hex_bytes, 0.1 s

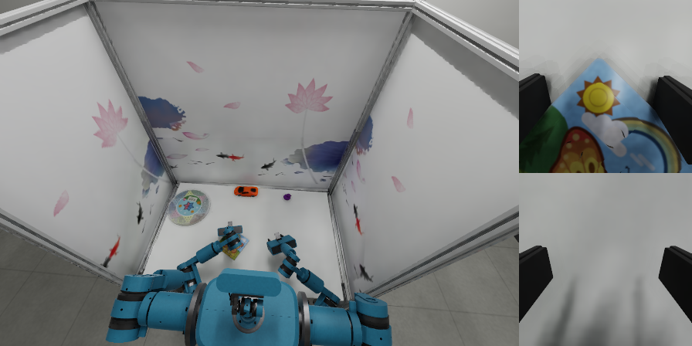R 112 1208 517, -21 76 62, 94 -1 33, 72. L -162 1278 596, -6 90 42, 99 0 15, 72. Camera 1294, 1 76 65, 100 -1 0

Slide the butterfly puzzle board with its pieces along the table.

80080080080080080000083A8027FF7F48017FC000
